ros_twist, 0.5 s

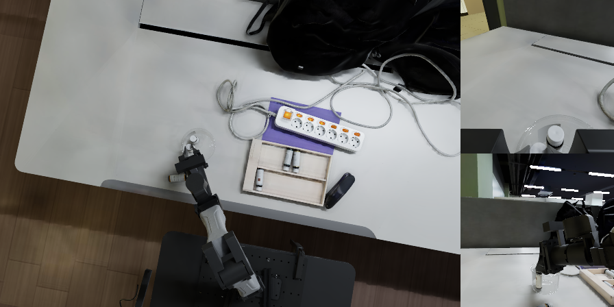R 416 288 83, 83 47 -31, 50 -87 0, 18. Camera 326 114 1508, 7 2 -100, 18 -98 -1

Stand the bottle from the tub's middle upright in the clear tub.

twist: {linear: {x: -0.002, y: -0.001, z: 0.001}, angular: {x: 0.01, y: 0.01, z: 0.00}}
gripper: {position: 0.030}
